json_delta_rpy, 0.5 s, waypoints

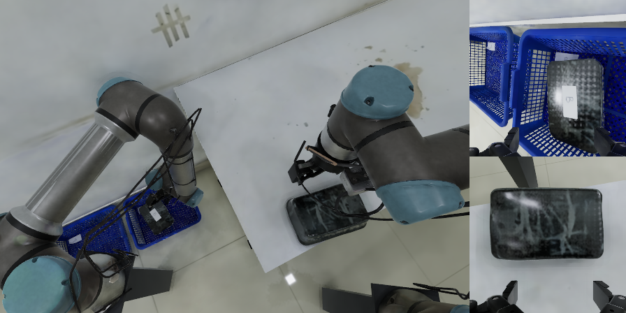R 294 -136 80, 0 0 -100, -38 93 0, 88. L 313 446 -554, -49 42 -76, 51 -56 -65, 87. Camera 71 14 657, 40 7 -91, 11 -99 -3

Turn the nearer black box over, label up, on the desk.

{"right": {"position": {"x": 0.2, "y": 1.3, "z": -38.2}, "rotation": {"roll": 0.0, "pitch": 0.0, "yaw": 0.5}}, "left": {"position": {"x": 0.0, "y": -0.1, "z": 0.0}, "grip": 1.00}}
